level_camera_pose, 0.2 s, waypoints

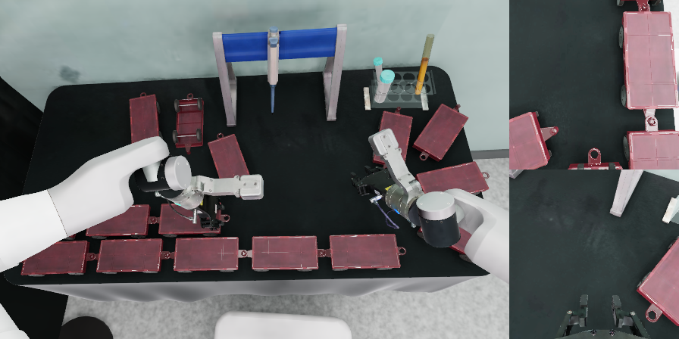R 201 811 332, -30 70 65, 91 0 43, 30. L -143 814 241, 25 97 0, 0 0 -100, 31. Camera 886, -6 92 40, 100 7 0
R550703333470570565591500543030 L464704310525597500500500400031

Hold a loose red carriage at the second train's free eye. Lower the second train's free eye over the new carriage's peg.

R556703334481571568596500527031 L466704310524597500500500400032
